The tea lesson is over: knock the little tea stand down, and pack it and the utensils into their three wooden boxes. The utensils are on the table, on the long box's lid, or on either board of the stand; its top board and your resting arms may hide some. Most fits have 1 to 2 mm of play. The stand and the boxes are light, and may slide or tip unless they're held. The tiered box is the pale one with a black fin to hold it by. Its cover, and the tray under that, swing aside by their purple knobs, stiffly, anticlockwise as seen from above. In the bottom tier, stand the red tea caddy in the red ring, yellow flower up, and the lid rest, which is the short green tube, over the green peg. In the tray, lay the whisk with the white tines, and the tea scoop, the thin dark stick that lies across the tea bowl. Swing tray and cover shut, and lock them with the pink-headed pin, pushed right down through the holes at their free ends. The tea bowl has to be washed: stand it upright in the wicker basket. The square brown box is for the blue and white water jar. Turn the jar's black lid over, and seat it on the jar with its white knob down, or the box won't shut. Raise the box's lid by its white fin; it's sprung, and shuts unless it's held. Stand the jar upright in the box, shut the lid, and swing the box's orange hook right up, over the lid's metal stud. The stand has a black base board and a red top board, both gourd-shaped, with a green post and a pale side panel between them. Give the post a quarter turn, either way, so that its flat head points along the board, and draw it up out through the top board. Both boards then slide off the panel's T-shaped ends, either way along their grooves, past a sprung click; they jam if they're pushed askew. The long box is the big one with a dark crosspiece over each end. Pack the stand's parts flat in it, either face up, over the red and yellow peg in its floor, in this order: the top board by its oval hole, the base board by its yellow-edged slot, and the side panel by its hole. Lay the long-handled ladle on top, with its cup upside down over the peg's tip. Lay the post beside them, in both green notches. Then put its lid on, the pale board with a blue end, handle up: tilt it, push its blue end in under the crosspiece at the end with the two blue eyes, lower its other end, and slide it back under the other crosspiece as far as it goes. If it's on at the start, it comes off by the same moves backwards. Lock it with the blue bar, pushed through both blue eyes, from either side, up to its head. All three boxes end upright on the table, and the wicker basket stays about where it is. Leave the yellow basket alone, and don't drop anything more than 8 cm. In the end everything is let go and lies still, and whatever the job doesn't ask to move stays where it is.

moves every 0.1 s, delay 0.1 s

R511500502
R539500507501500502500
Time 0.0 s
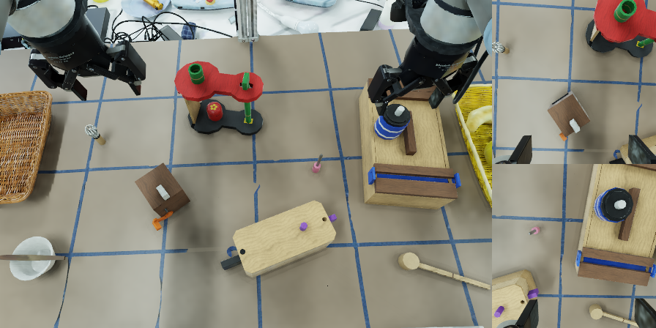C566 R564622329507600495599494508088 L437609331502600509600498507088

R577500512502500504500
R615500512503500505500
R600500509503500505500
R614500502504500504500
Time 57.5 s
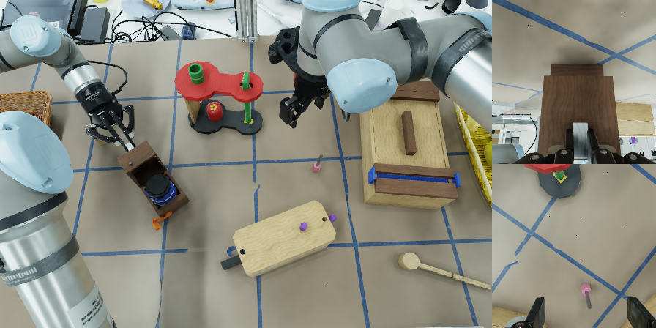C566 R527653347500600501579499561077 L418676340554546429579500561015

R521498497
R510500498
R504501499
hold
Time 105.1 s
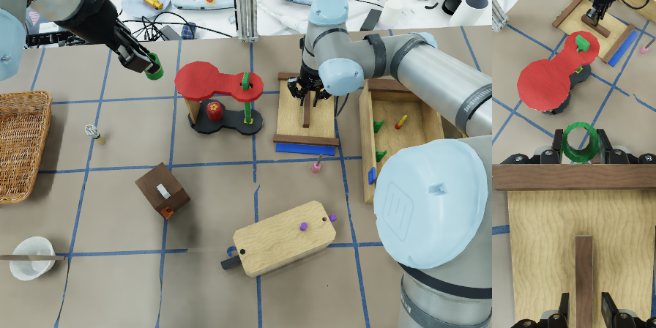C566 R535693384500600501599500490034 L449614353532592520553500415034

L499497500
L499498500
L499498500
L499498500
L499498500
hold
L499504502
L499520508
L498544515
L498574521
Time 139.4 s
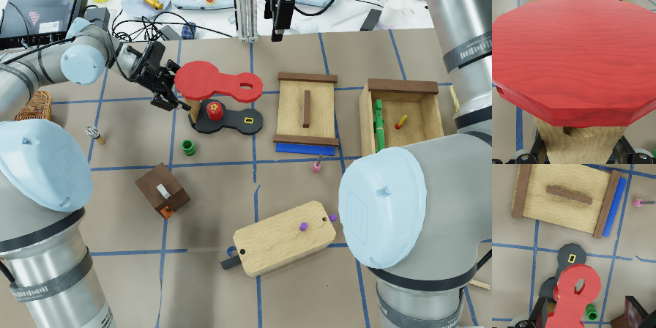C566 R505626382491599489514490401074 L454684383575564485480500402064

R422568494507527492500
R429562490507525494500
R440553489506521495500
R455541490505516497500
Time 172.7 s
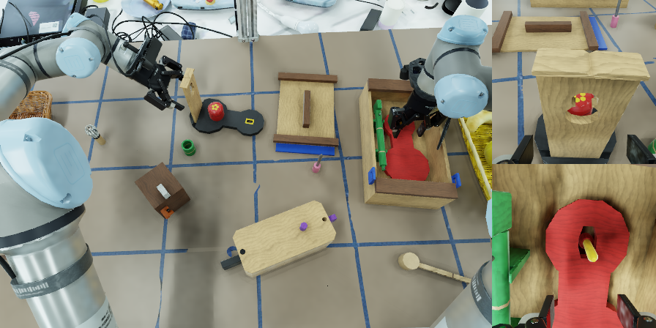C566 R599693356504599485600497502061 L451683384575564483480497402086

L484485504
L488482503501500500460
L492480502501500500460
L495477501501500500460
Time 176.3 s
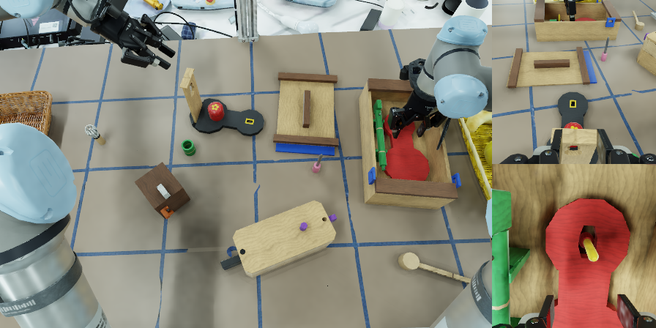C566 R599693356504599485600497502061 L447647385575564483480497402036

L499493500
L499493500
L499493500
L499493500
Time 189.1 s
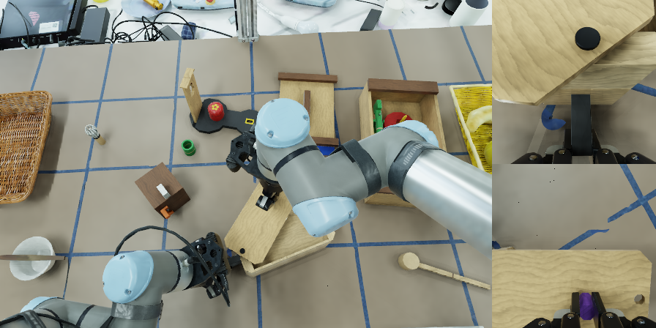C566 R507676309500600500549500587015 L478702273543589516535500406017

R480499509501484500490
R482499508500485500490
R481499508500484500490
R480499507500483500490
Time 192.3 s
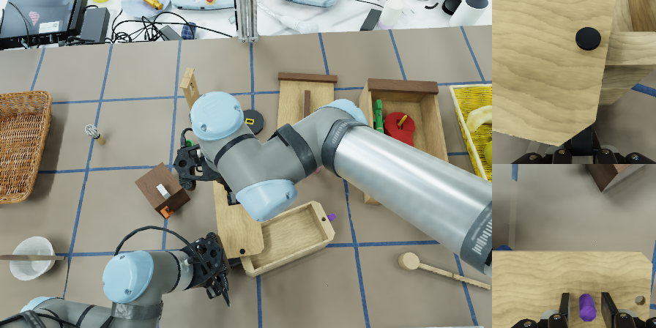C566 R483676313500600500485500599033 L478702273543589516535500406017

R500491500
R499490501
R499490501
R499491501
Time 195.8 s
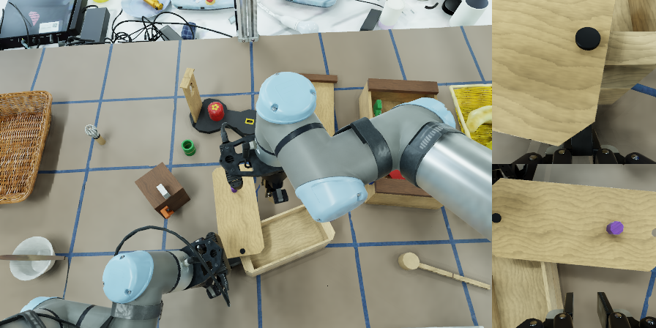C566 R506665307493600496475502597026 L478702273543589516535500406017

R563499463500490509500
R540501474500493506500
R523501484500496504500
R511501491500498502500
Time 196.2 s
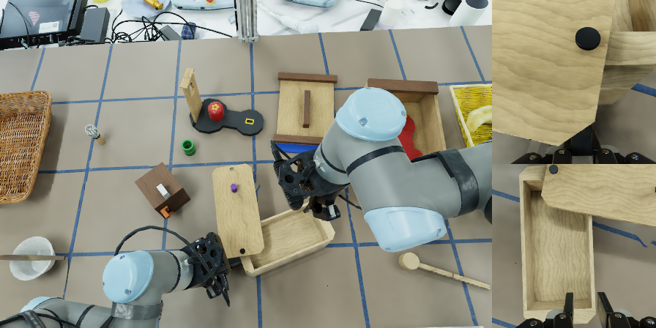C566 R523663299485599494466500594026 L478702273543589516535500406017

R506501496
R503501498
hold
hold
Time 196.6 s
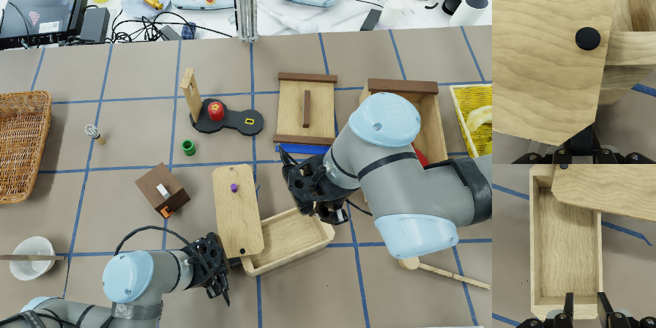C566 R525663297484598494465500594026 L478702273543589516535500406017

R519511502
R552531503
R568540502
R560535501
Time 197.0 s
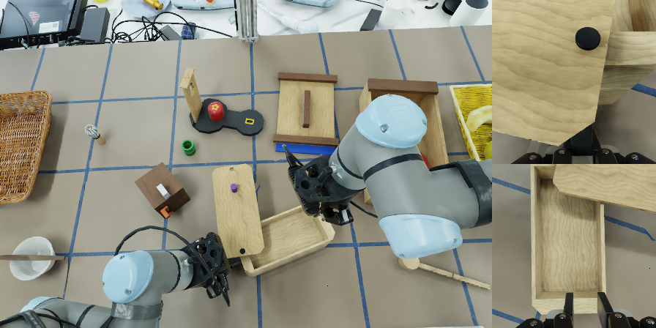C566 R530666297484598494465500594026 L478702273543589516535500406017

R543525500
R525514499
R512507499
R506503500
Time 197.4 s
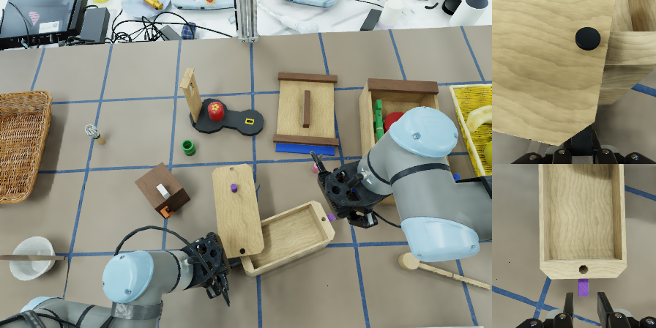C566 R542673298483598494465500594026 L478702273543589516535500406017

R503502500
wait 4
R499505501
R498510501
R497515501
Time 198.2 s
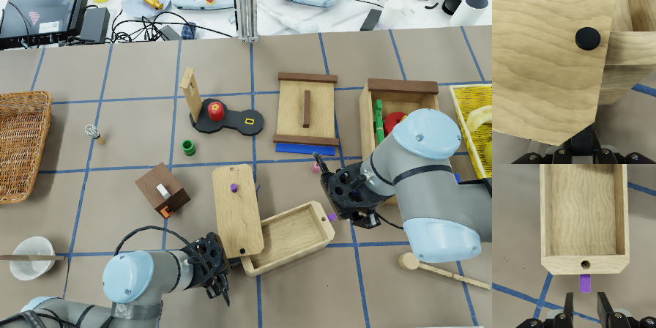C566 R543674298484598494465500594026 L478702273543589516535500406017

R496518501
R496520500
R496522500
R496521499
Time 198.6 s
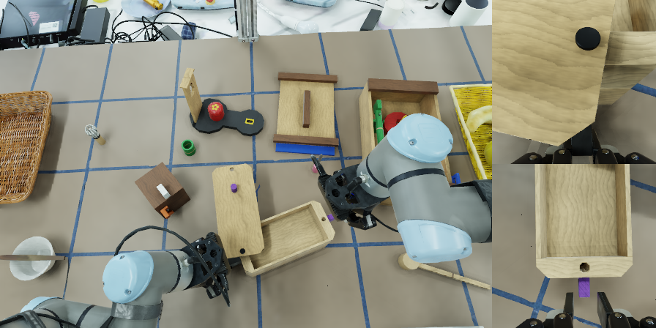C566 R542678298484598494465500594026 L478702273543589516535500406017

R496521499
R496522498
R496520498
R497515498
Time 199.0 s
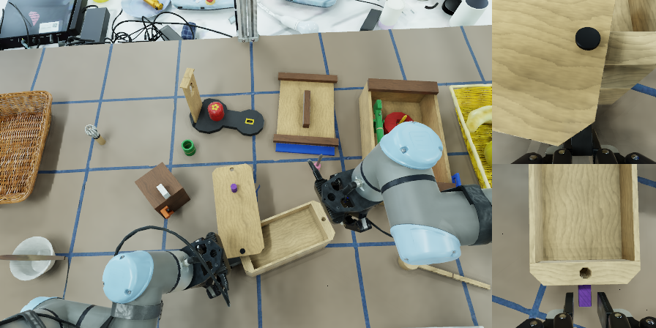C566 R541683298484598494465500594026 L478702273543589516535500406017

R498510499
R498505499500499500474
R499501500500499500474
R499500500500499500474
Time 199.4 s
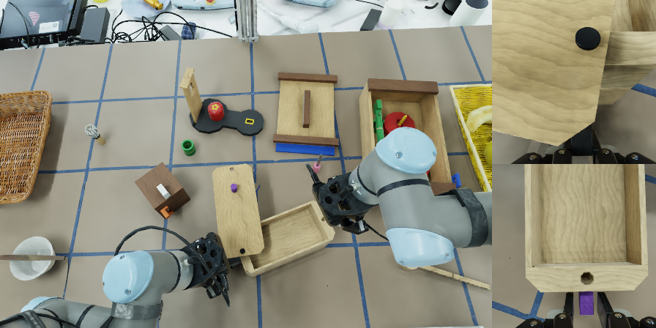C566 R541686298484598494465500594026 L478702273543589516535500406017

hold
R499500500500500500487
R499500500500500500487
R497500505500497500487
R495500511500494500490
R493500516500491500490
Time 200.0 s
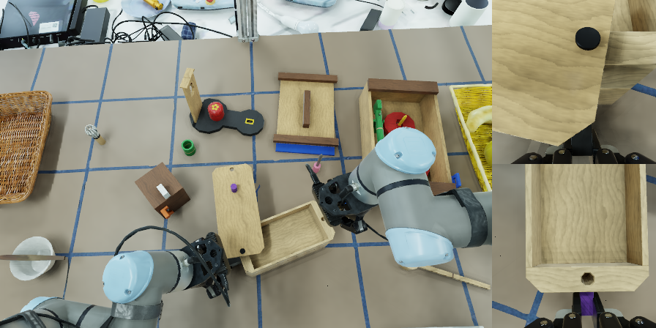C566 R541686298484599494464499593013 L478702273543589516535500406017

R492500518499489500490
R490499520499488500490
R489499521499488500490
R489499521500488500490
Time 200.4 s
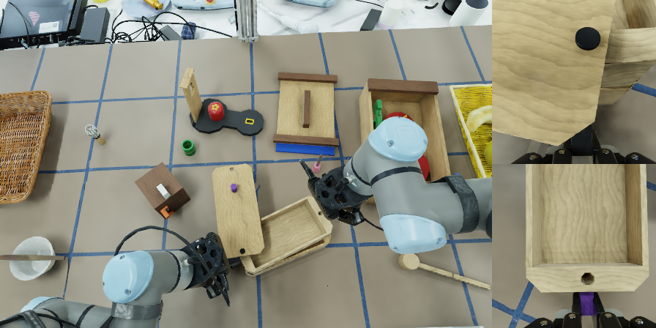C566 R539686302484598493456500590013 L478702273543589516535500406017

R489499521500488500490
R488500521500488500490
R487499521500488500490
R486499521500488500490
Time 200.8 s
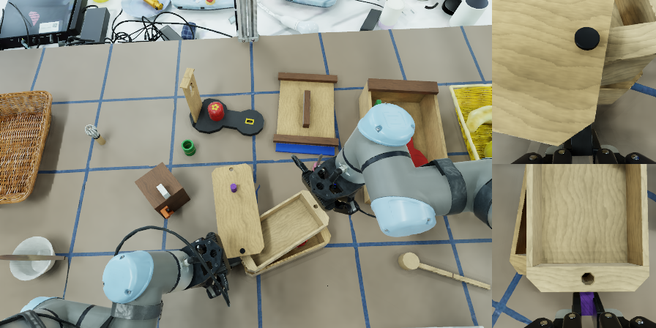C566 R536686307485598491447500585013 L478702273543589516535500406017

R486499520500488500490
R485499520500488500490
R484499520500488500490
R484500519500487500490
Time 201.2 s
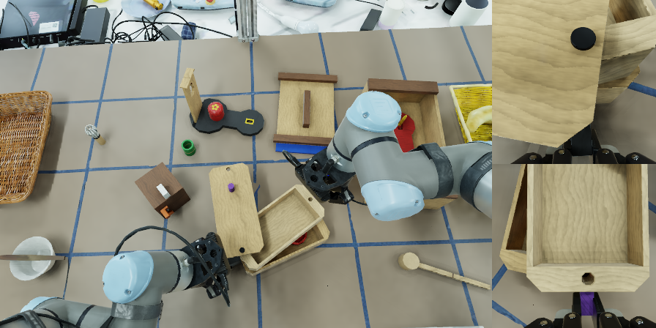C566 R533686311486598489439500579013 L478701273543589516535500406018

R484500518500488500490
R483500518500488500490
R483499518500488500490
R482499517500487500490
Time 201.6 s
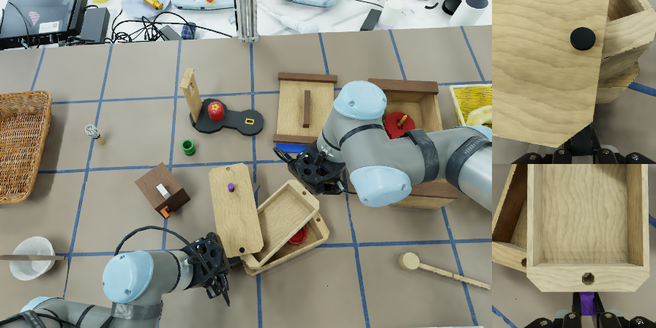C566 R530686316487598488432500573013 L478702273543589516535500406018

R482499517500488501490
R481499516500488501490
R481499516501488501490
R480499516501487500490
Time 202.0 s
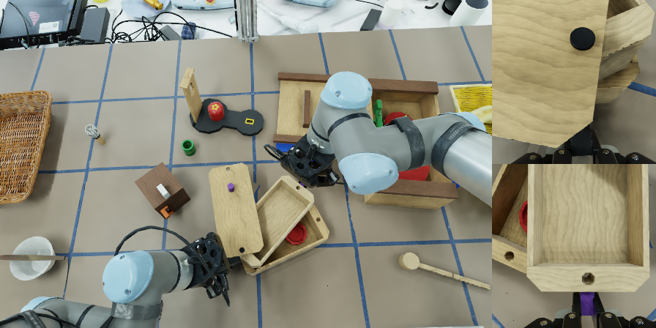C566 R526686320488598486425500566013 L478702273543589516535500406018

R480499515501488500490
R479499514500488500490
R479500514500488500490
R478500513500487500490
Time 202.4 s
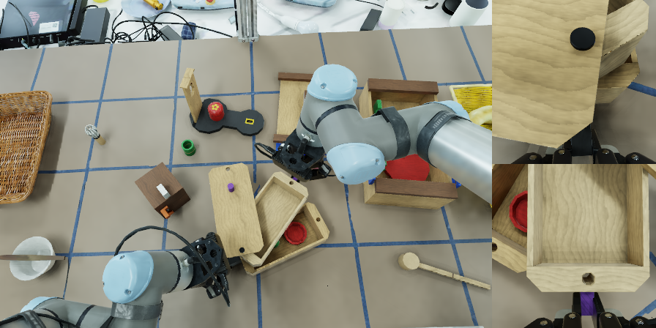C566 R521686323490598486418500558013 L478702273543589516535500406018

R479500513500488500490
R478499512500488500490
R478499511500488500490
R477499511500487500490
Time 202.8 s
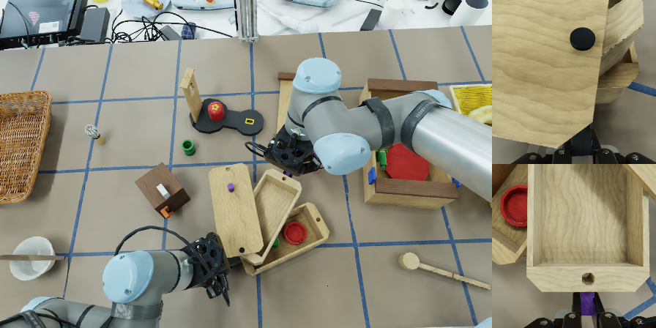C566 R516686326491598485413500549013 L478702273543589516535500406018

R477499510500488500490
R477499509500488500490
R476500509500488500490
R476500508500487500490
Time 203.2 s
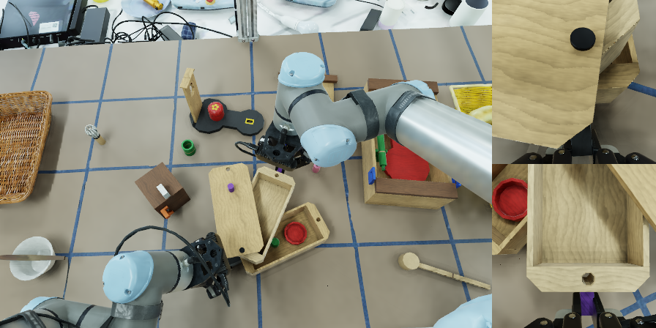C566 R511686329493599484408500540013 L478702273543589516535500406018

R476500508500488500490
R477500506500488500490
R478500505500489500490
R480500504500490500490
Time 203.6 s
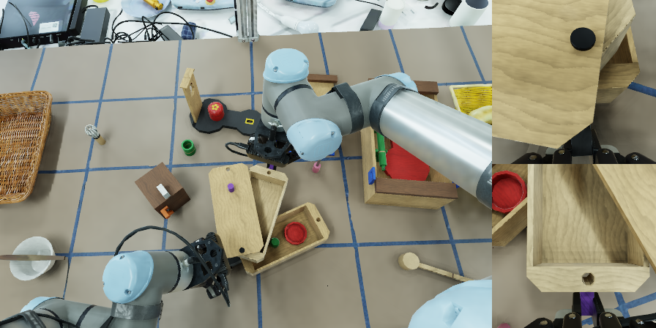C566 R506686331495599484405500531013 L478702273543589516535500406018

R481500503499491500490
R483500503499492500490
R484500502499492500490
R487500501500494500490
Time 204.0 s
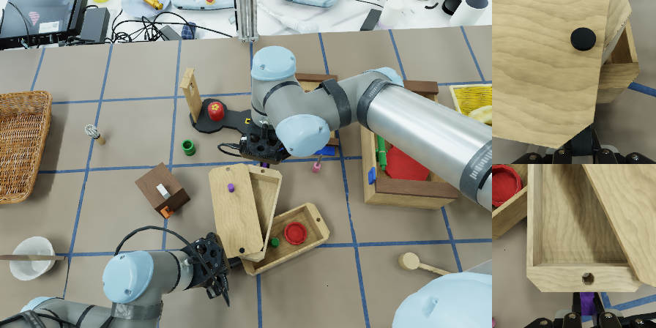C566 R502686332496599483403500523013 L478702273543589516535500406018

R491500501500496501490
R494500500
R496500500
R497500499
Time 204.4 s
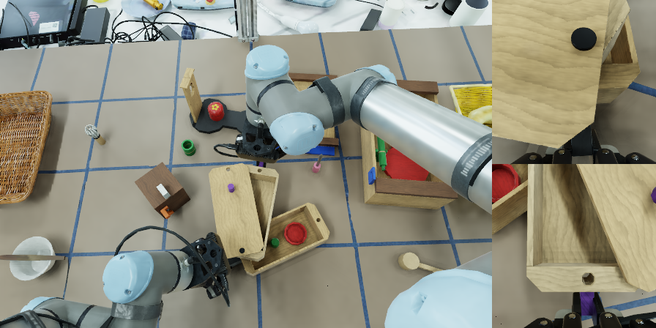C566 R500686332497599483402500520013 L478702273543589516535500406018

R497500499500500500514
R497500499500500500512
R497500499500500500512
R498500499500500500512
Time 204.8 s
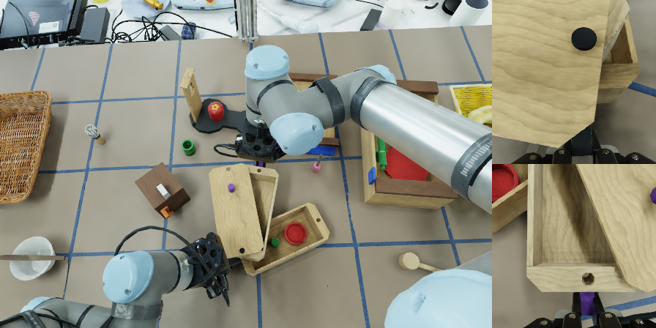C566 R500686332496599483402500519016 L478702273543589516535500406018

R499487502499500500540
R500475504499500500538
R500475504500500500539
R500479504500500500538
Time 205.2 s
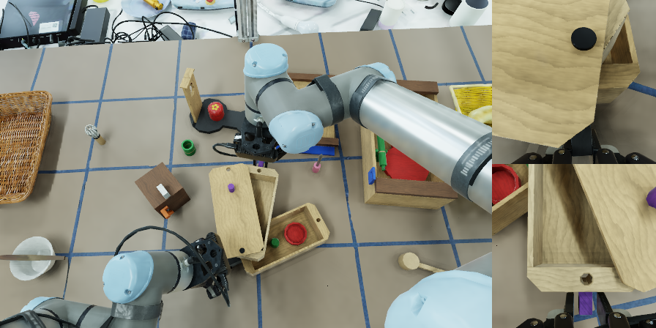C566 R500684332497598483402500519033 L478702273543589516535500406018

R499486503500500500523
R499492502500500500507
R499495501
R499497501
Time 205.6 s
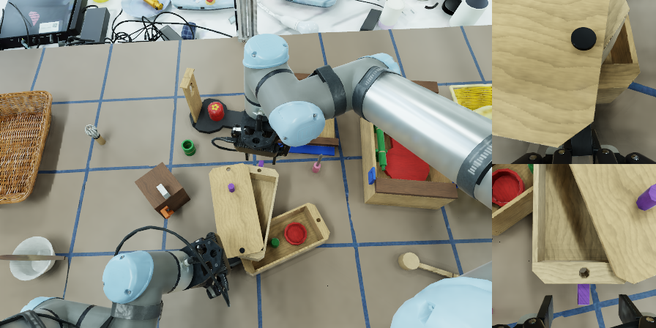C566 R500680333497598483402500519064 L478702273543589516535500406018

R499498501
R499498501
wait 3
R497499506502497501500
R488501521505491502500
R476502543510482504500
R461505566516472505500
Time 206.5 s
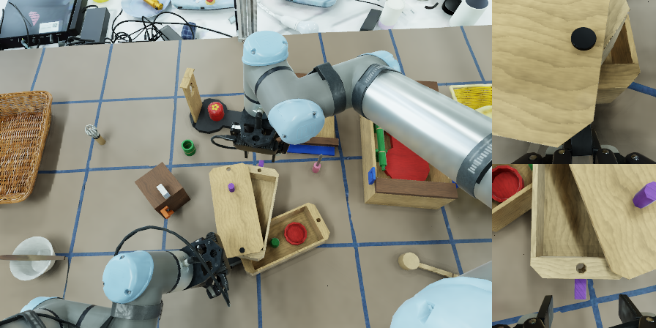C566 R499679335496599484401499517064 L478702273543589516535500406017

R448506585521463506500
R438507597525457505500
R433507600527455504500
R433507595527456502500
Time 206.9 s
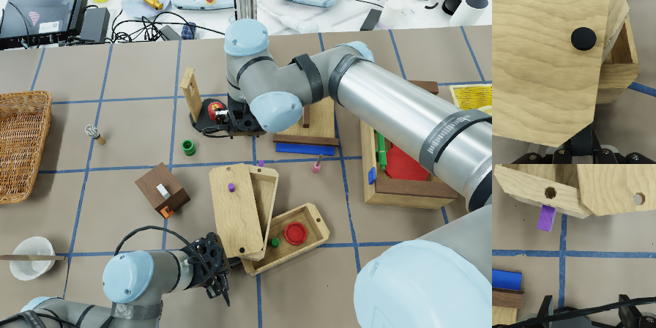C566 R487680354494600499401494488064 L478702273543589516535500406017

R440506581524461501500
R453505561519470500500
R468504539512480500500
R481503522507488500500
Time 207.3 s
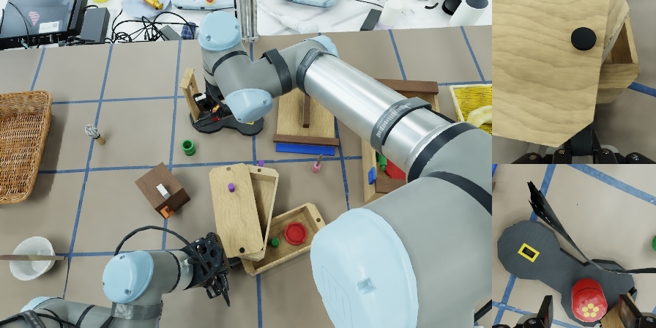C566 R473681374489598516410498456064 L478702273543589516535500406017

R490503511504494500500
R495502505502497500500
R498502502
R499502501
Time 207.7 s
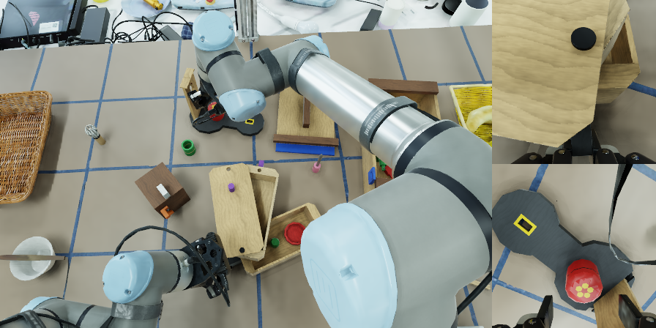C566 R470681378488597520414500450064 L478702273543589516535500406017

R499503500
R500503500
R500503500
R500503500
R500503500
R500503500
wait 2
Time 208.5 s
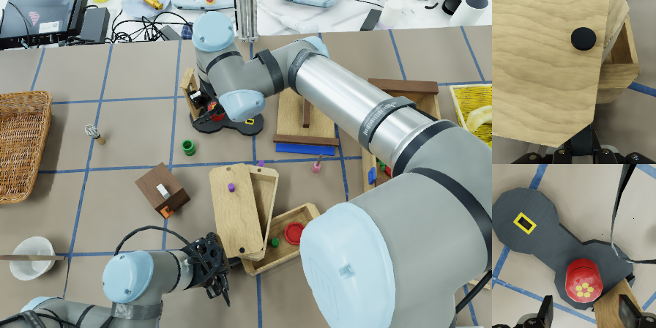C566 R469682378488597520414500449064 L478702273543589516535500406017

hold
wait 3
R499504500
R499509501500501500500
R498514502499502500500
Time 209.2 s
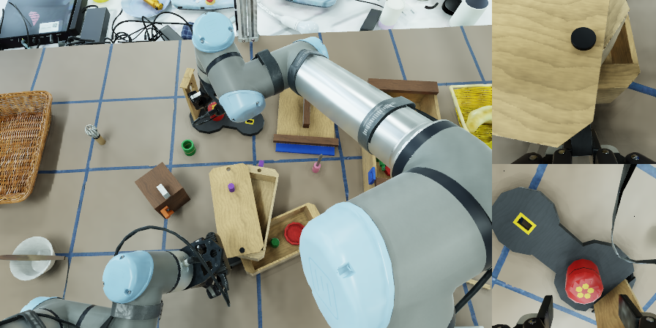C566 R469682378488597520414500449064 L478702273543589516535500406017

R498517503
R497520504
R497521505
R497520504
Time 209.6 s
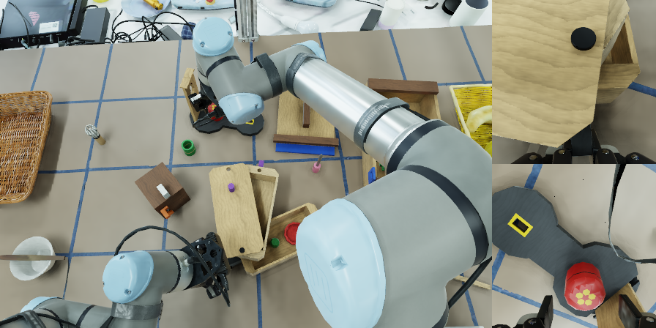C566 R469686379488597520413500450064 L478702273543589516535500406017

R497521504
R497521504
R497520504
R498515503
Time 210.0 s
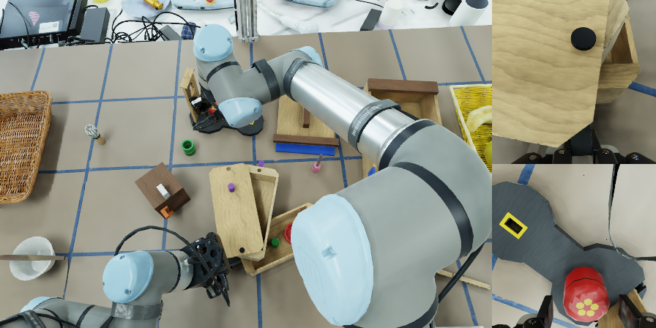C566 R468691380488597520413500450064 L478702273543589516535500406017

R499510502
R499504501500501500460
R500501501500501500460
R500499500500501500460
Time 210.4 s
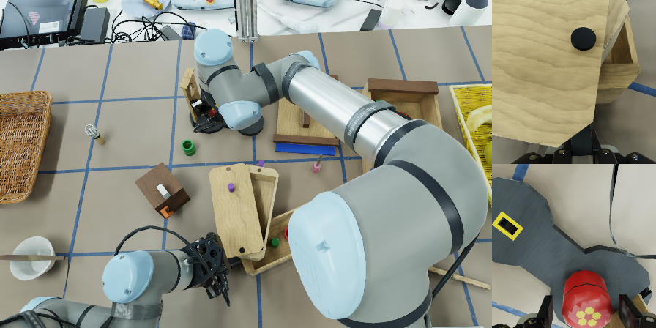C566 R468694381488597520413500451064 L478702273543589516535500406017

hold
R500499500500500500460
R500499500500500500460
R500489500500500500460
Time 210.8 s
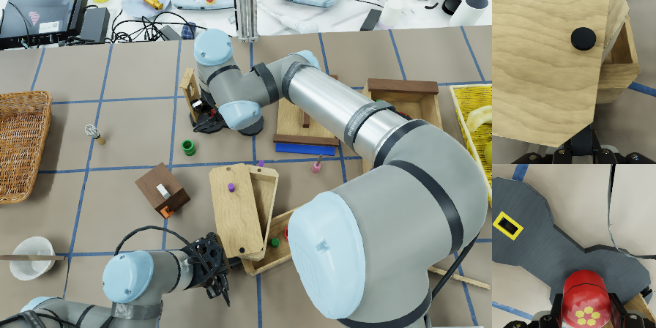C566 R468694381489597520413500451045 L478702273543589516535500406017

R500479499500500500460
R508462486500505500490
R516446472501510500490
R524436459500515500490
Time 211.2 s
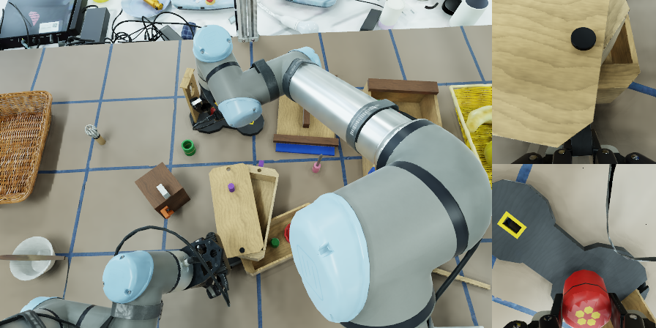C566 R469690380489597520412500452045 L478702273543589516535500406017

R529431449500518500490
R524446458500515500490
R525445456500516500490
R526443454500517500490
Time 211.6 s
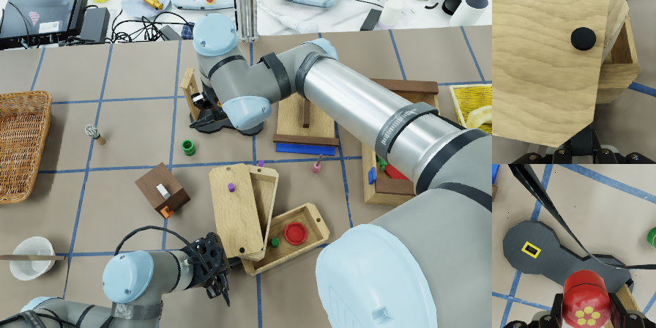C566 R474675370492597521407500464045 L478702273543589516535500406017

R529437450500518500490
R532431445500520500490
R525446457500515500490
R526445455500516500490
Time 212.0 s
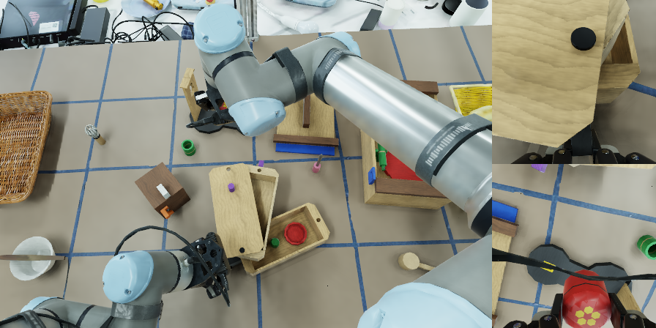C566 R481661359495597522403500478045 L478702273543589516535500406017

R527443454500516500490
R530437449500518500490
R532432445500520500490
R525447457500516500490
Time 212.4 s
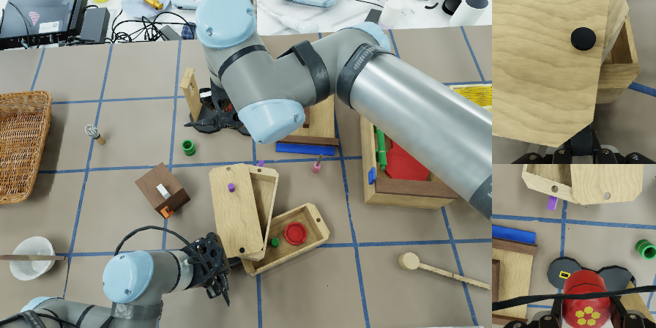C566 R488647348498597523400500491045 L478702273543589516535500406017

R526446455500516501490
R527444454499517501490
R522455463499513501490
R516467473500509500490
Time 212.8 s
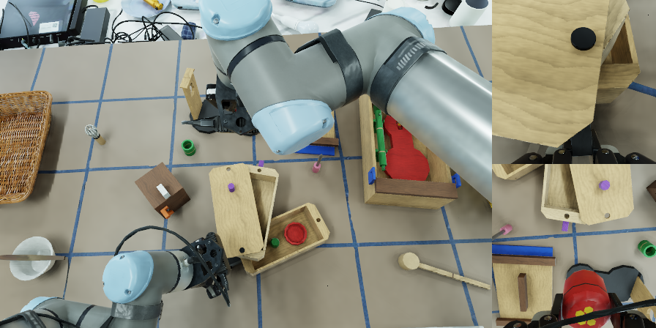C566 R494633337501597523400500505045 L478702273543589516535500406017

R509481484500505500490
R505490491
R502495495
R501498497
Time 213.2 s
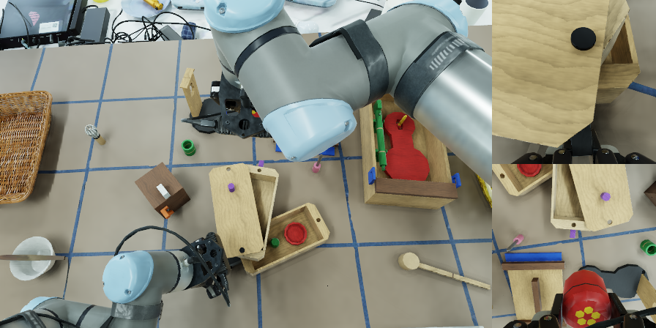C566 R497627333502597522401500511045 L478702273543589516535500406017

R501499498
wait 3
R501503497
R504514493
R509530486
R515549476
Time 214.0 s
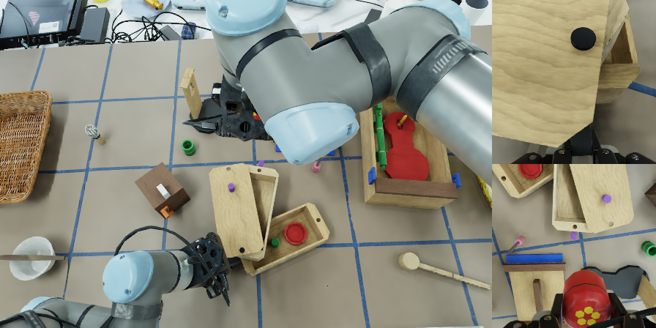C566 R498628331502597522401500511045 L478702273543589516535500406017

R522566465
R530581454
R536591443
R541595433
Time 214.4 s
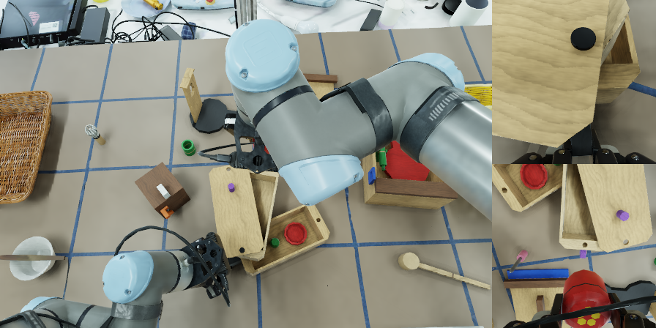C566 R502642324502597522401500511045 L478702273543589516535500406017

R544595426
R544589423
R542579425
R536565434
